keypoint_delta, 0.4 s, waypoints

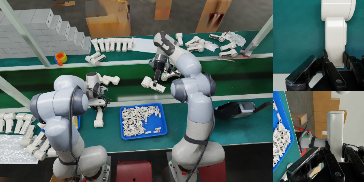R 110 890 579, -26 18 -95, 2 -98 -19, 26. L -293 1172 522, 3 93 -37, -100 1 -5, 36. Camera 1192, -1 86 52, 100 1 0

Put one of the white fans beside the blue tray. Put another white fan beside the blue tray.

R491499498506480496506532504 L500500501480500497520500499
